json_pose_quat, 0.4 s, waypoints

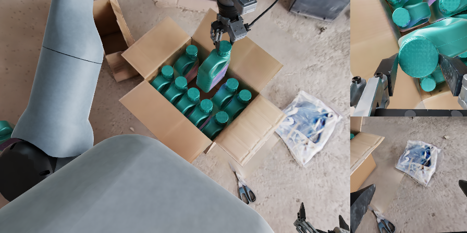R 300 -328 386, 79 22 -58, 29 -96 2, 101. L 563 159 400, -10 -17 -98, -87 50 0, 48. Camera 82 8 1184, 24 17 -96, 58 -81 0
{"right": {"position": [0.300, -0.328, 0.386], "rotation": [0.057, -0.877, -0.134, -0.457], "gripper": 0.101}, "left": {"position": [0.563, 0.159, 0.400], "rotation": [0.085, 0.499, -0.861, 0.049], "gripper": 0.048}}

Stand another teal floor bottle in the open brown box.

{"left": {"position": [0.562, 0.150, 0.289], "rotation": [0.089, 0.500, -0.860, 0.050], "gripper": 0.034}}
